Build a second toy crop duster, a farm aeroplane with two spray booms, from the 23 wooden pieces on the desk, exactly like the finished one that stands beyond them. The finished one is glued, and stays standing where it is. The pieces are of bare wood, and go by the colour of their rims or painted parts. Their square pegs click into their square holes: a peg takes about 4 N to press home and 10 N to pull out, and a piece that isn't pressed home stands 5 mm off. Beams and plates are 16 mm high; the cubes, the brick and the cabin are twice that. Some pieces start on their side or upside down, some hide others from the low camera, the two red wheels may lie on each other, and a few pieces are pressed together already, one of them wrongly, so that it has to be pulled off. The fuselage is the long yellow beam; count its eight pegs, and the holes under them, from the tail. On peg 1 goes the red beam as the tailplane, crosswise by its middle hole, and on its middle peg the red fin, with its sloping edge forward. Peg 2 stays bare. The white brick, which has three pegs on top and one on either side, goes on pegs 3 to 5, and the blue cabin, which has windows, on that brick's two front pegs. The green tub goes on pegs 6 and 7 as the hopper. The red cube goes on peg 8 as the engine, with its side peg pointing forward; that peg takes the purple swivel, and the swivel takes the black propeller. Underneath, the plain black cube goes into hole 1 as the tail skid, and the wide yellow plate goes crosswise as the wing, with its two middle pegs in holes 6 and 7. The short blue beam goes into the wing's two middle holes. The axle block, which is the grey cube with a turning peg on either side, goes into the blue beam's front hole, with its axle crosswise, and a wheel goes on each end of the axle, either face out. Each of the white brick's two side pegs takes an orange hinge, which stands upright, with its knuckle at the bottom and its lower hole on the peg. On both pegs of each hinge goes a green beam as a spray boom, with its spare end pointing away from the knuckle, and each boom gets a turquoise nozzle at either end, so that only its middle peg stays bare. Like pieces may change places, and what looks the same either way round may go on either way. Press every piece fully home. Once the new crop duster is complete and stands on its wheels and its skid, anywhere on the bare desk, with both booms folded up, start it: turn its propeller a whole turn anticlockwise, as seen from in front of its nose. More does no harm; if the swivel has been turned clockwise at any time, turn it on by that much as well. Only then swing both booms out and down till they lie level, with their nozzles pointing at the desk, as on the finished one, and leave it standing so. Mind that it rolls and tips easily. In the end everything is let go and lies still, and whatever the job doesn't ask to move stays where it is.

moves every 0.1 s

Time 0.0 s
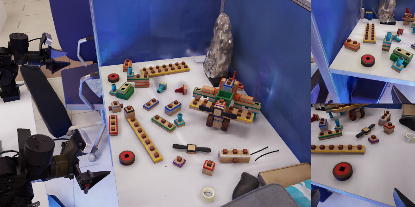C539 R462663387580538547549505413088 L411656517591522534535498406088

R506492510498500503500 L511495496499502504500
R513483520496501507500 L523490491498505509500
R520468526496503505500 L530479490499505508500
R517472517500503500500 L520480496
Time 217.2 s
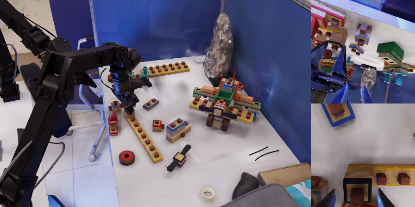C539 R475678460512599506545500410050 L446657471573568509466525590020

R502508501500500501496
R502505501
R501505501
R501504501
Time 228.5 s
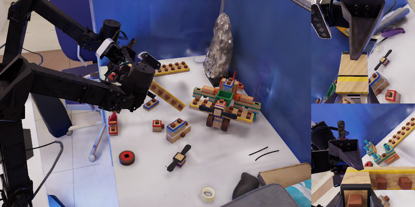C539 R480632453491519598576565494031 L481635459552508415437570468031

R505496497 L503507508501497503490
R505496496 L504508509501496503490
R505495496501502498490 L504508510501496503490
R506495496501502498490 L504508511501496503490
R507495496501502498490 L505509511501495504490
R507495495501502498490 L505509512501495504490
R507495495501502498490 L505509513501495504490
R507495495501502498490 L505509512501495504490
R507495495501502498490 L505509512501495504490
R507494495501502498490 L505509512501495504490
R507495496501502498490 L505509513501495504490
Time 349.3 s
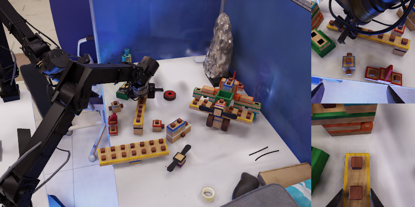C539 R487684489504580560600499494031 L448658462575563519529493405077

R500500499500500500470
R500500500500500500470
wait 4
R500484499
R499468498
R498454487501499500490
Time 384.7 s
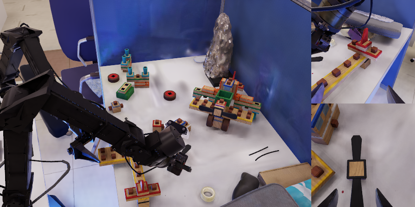C539 R514674398542572556580500440045 L467665394572518433432501427077

R501506504
R501505504
R500503504
R500500503
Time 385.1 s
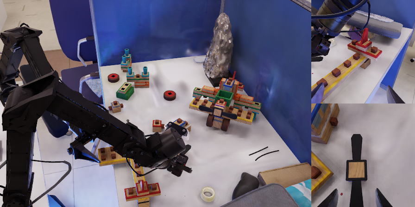C539 R514676398542572556580500440045 L467665394572518433432501427077

R500499502
hold
hold
hold
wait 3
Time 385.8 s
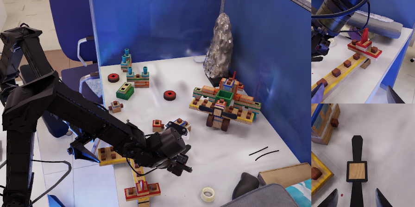C539 R514676399542571557581500441045 L467665394572518433432501427077

hold
hold
R503509506500499500500
R507516511
R507515511
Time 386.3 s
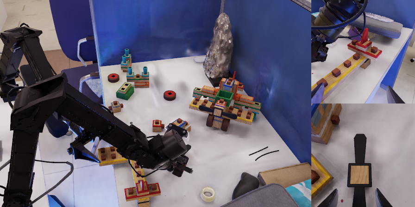C539 R515680402540571558582501443045 L467665394572518433432501427077

R509509508
R510507506
R508508505
R506506504
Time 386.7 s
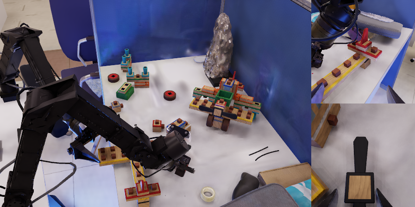C539 R517684404540571558582500443045 L467665394572518433432501427077

R506505503500501500500
R507504503
R506505503
R505504504
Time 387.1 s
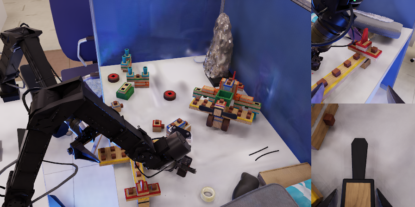C539 R518686406539571558582501443045 L467665394572518433432501427077

R504503502
R504500500
R504499499
R503499498500501499460
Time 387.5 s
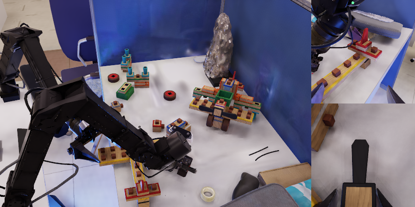C539 R518687407540571559583501444039 L467665394572518433432501427077

R503499498500501499460
R502500499499501500468
R501500499499501500470
R501500499500501500470
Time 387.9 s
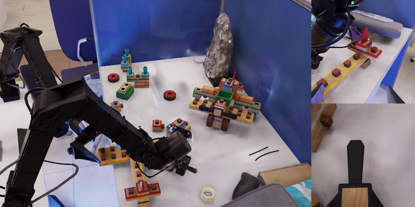C539 R519687406540571558582500443031 L467665394572518433432501427077

R500500499500501500470
hold
hold
hold
hold
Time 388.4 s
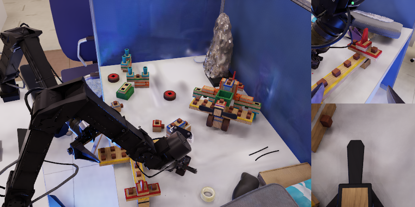C539 R519687406541571558582500443031 L467665394572518433432501427077

R500490500 L494493512500498500500
R500481500 L489486524500497500500
R500473501 L488478531499495500500
R500481502 L495484521499496499500
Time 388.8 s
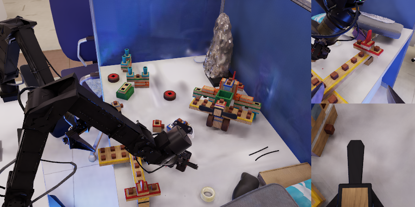C539 R519681406542571557581499442031 L462660401574518435434501425077

R498480505 L493487520499496500500
R495476508501502501490 L489489526500496501500
R496467510 L488482533500495501500
R498477507 L494488521500496500500
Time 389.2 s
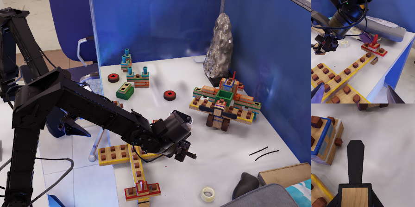C539 R518672409543570557581499441031 L458653410576517438437501423077

R495479511501504501490 L493491521501496501500
R491476517500507502490 L488492526501496502500
R490467523501508501490 L487484532500495501500
R490471526501510500490 L488483533500494501500
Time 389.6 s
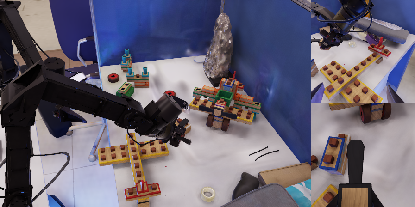C539 R516663415546571553576499435031 L454647420579517441440501420077

R488479528501512501490 L487486533501495502500
R486482531501513501490 L487486533501495502500
R492487519501509501490 L492494520501496502500
R493490519501510500490 L492495520501496502500
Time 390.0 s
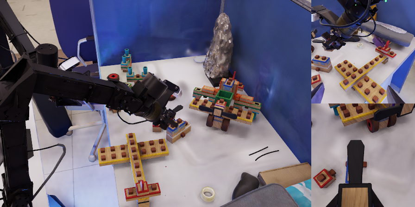C539 R511659425552571547567500426031 L450641430582517445444501417077

R491493524501512500490 L489494526502496502500
R486492535501513500490 L487486532501495502500
R492494522502509500490 L492493520501497502500
R493500518501511501490 L492496520501497502500
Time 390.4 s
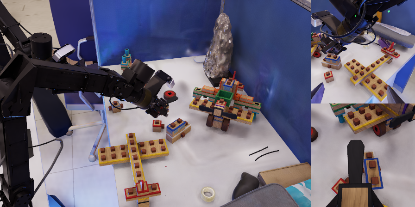C539 R507656435558570541558500418031 L446635439584517449448501415077

R492502524500513501490 L489495526502496503500
R485502535500514501490 L486486531501495502500
R491500521501509501490 L491494519501497502500
R493503517501511500490 L492497519501497503500
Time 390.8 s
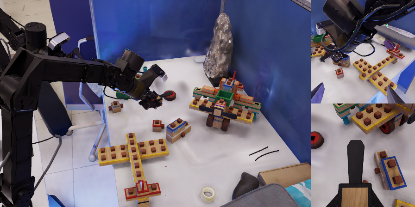C539 R502657445562571533547500412031 L441629448587517453452501412077

R493507522500513500490 L489495525502497503500
R486510532500513500490 L486487531501496502500
R490507520500509500490 L491496519501498503500
R495512514500509500490 L497505505502500503500
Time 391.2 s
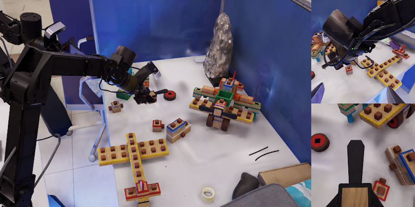C539 R498661455566571526536500407031 L438625457588517457456501410077

R496518516500511499490 L500507499501501503500
R491525522500511500490 L501504499
R490530520500509500490 L501504499
R495528514500508499490 L501504500
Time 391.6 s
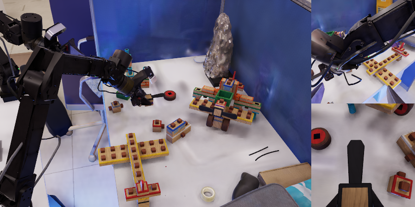C539 R495670462567572519527500404031 L438625457588518456455501411077

R498525510500507499490 L501502500
R501514507501505499490
R501510505502503498490
R502510503501502498490
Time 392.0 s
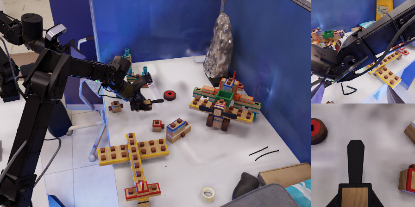C539 R494678464568572515521500402031 L438626457588519456455501411077

R502512501
R501512500
R502509500
R502507500
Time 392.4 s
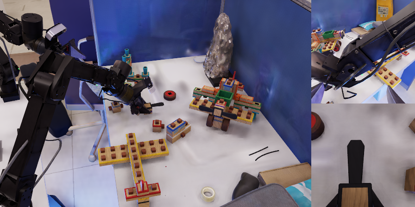C539 R494683465568572515521500402031 L438626457588519456455501411077

R501505500
R501505499
R501506499
R502507499
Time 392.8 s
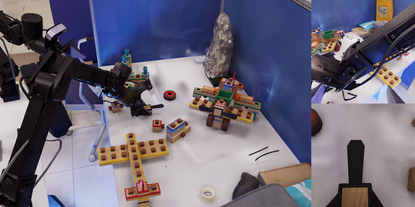C539 R494685465568572515521500402031 L438626457588519456455501411077

R502504500
R502501500
hold
R502499499
R502499499
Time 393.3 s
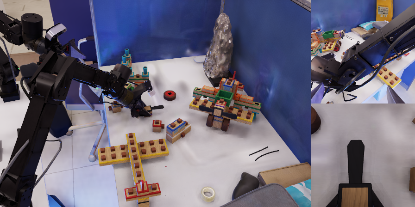C539 R494686465569571515521500402031 L438626457588519456455501411077

hold
hold
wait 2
R500500501
R500501501
